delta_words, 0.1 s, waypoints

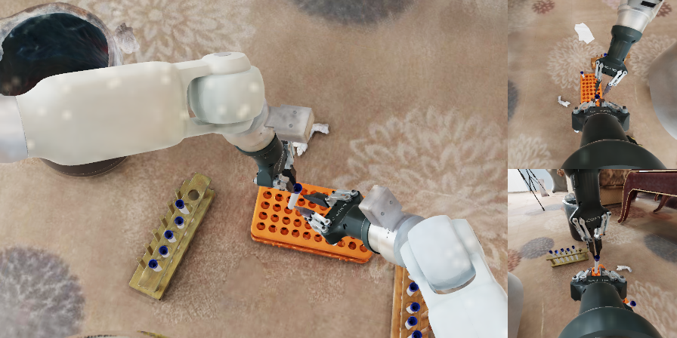R 83 1010 354, -56 68 47, 64 0 77, 24. L 63 976 371, 33 94 -8, -26 1 -96, 12. Camera 1212, 0 92 38, 100 0 0

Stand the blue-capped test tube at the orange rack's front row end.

R left 10 down 6 away 12 tipaway 1 tipleft 1 open 1 L right 0 cw 1 close 12
